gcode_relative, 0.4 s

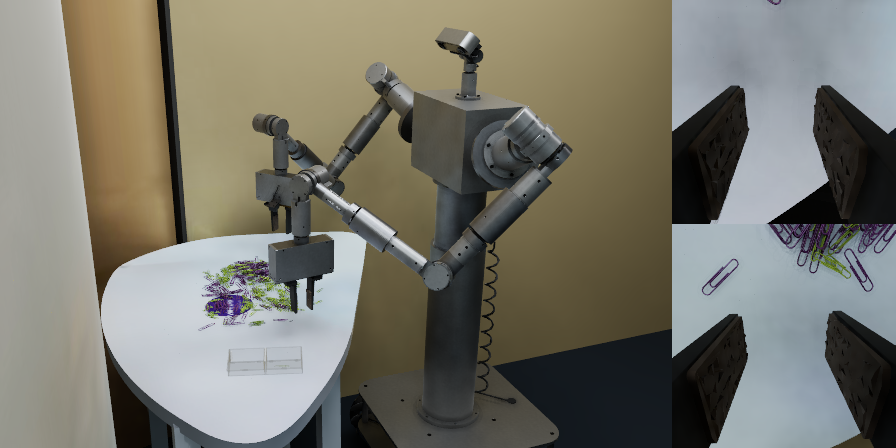R 408 -232 108, 1 0 -100, 64 -77 1, 39. L 482 192 69, 1 0 -100, -99 -14 -1, 32. Camera 938 1675 839, -32 -88 -34, -94 34 0

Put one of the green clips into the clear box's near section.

T1 G91 G1 X0.0 Y0.0 Z0.0 A0.0 B0.0 C0.0 S39.8
T2 G91 G1 X-30.5 Y-47.2 Z-3.8 A0.0 B0.0 C-34.8 S32.4
